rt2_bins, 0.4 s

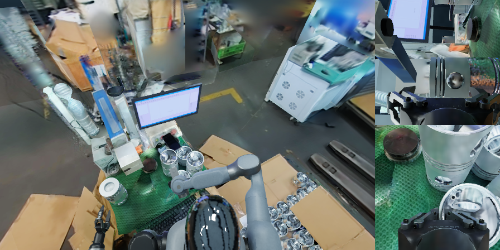R 393 171 72, 40 20 -89, 46 -89 1, 10. L 188 517 166, 100 8 0, 0 0 -100, 103. Camera -58 54 1234, 63 4 -78, 6 -100 0

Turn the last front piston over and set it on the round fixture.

0 128 129 169 129 127 128 255 128 128 128 128 128 128 0
